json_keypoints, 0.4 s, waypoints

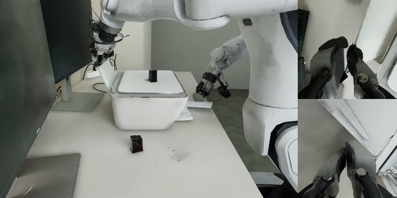R 191 -255 19, 44 31 -84, 68 50 54, 0. L 625 -72 238, 42 -28 -86, -88 -36 -31, 0. Camera 384 705 393, 5 -93 -36, -100 -6 1
{"right": {"points": [137.7, -292.3, 119.7, 183.8, -260.3, 13.1, 197.4, -250.4, 23.9]}, "left": {"points": [574.3, -37.7, 341.4, 616.3, -75.1, 235.0, 633.9, -67.9, 241.2]}}

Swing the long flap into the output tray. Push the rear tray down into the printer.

{"right": {"points": [138.4, -222.7, 120.5, 190.3, -199.8, 14.3, 205.7, -193.2, 25.2]}, "left": {"points": [567.8, -35.6, 305.4, 601.7, -74.9, 196.8, 619.8, -68.1, 201.8]}}
